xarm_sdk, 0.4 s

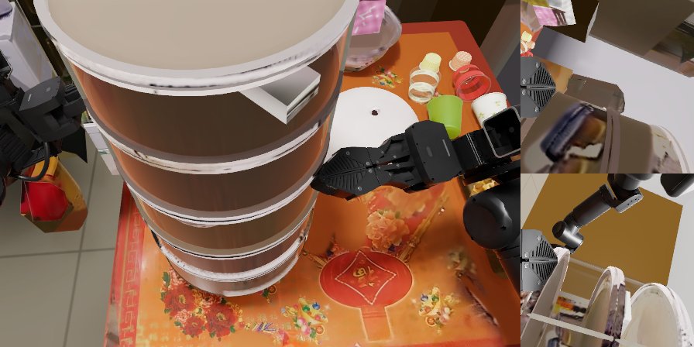R 410 -70 350, -28 94 18, 92 20 34, 0. L 615 147 351, 30 -93 18, -91 -23 34, 0. Camera 157 25 762, 54 -4 -84, -8 -100 0
right.set_servo_cartesian([409.6, -70.0, 350.3, 61.5, -67.2, -137.2])
right.set_gripper_position(0)
left.set_servo_cartesian([614.7, 146.8, 351.1, 61.7, -67.1, 44.4])
left.set_gripper_position(0)

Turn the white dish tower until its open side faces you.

right.set_servo_cartesian([408.7, -70.2, 349.0, 61.3, -67.3, -136.7])
left.set_servo_cartesian([614.8, 146.7, 351.0, 61.8, -67.1, 44.3])
left.set_gripper_position(3)
